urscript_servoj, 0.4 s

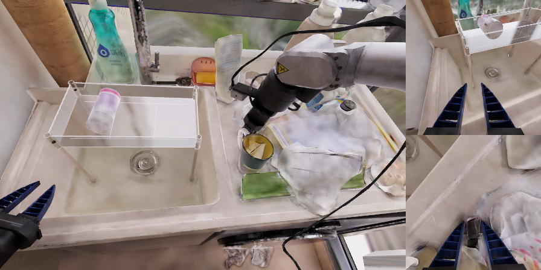R joints -85 -60 94 -79 81 -56 80, 454 -230 0, 10 10 -99, 72 -69 0, 34. L joints 54 49 1 -139 4 6 63, 269 279 64, 86 -26 -44, -29 -96 -2, 29. Camera 115 7 507, 53 -15 -83, -10 -99 12
servoj([-1.4820, -1.0402, 1.6336, -1.3791, 1.4191, -0.9822, 1.4003]) # right
rq_move(169) # right
servoj([0.9425, 0.8543, 0.0185, -2.4255, 0.0613, 0.0980, 1.0908]) # left
rq_move(182) # left

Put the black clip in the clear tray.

servoj([-1.4813, -1.0418, 1.6337, -1.3823, 1.4236, -0.9799, 1.4022]) # right
rq_move(255) # right
rq_move(180) # left
